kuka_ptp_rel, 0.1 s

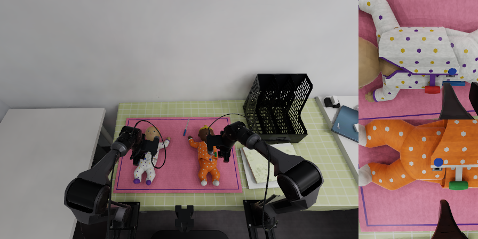R joints 29 91 -59 6 58 -63, 249 -143 109, 2 10 -99, 100 -3 1, 37. L joints -17 85 -53 -1 61 83, 243 224 112, 3 0 -100, -99 15 -3, 21. Camera -85 37 934, 53 1 -85, -2 -100 -2

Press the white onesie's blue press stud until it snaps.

R: GRIP(36.8)
L: PTP_REL {A1 0.05, A2 0.01, A3 -0.03, A4 0.00, A5 -0.01, A6 0.05}
L: GRIP(22.4)
